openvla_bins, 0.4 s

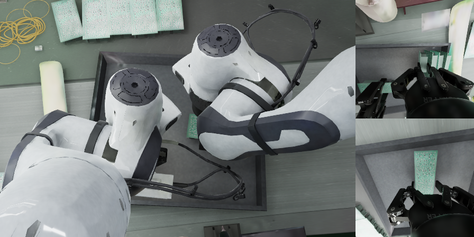R 66 25 1028, 1 44 90, -13 89 -43, 72. L -95 98 948, -11 42 90, -99 -9 -8, 24. Camera 959, 0 -43 -90

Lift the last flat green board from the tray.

128 126 124 128 128 128 56 128 127 126 127 128 128 114
